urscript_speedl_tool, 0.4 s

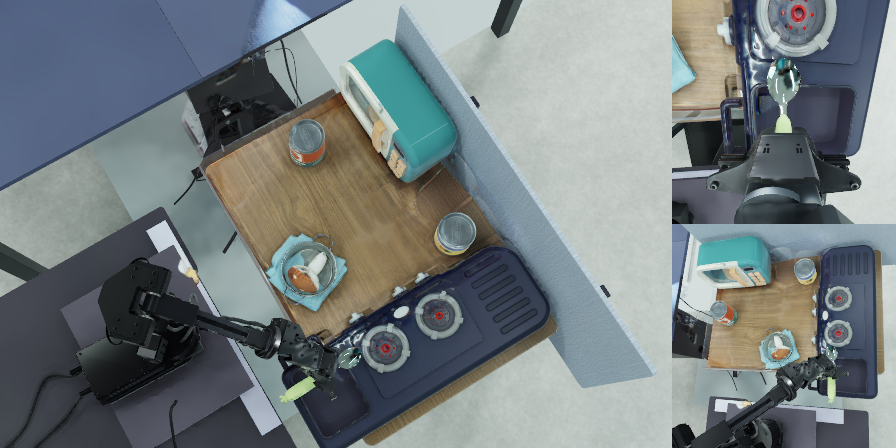R -30 1383 89, 6 99 -11, 53 -13 -84, 19. Camera 1475, 0 97 24, 100 0 0

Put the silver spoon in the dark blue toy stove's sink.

speedl(in_tool([-0.013, 0.037, 0.017, 0.01, 0.00, 0.02]), a=5)
rq_move(216)
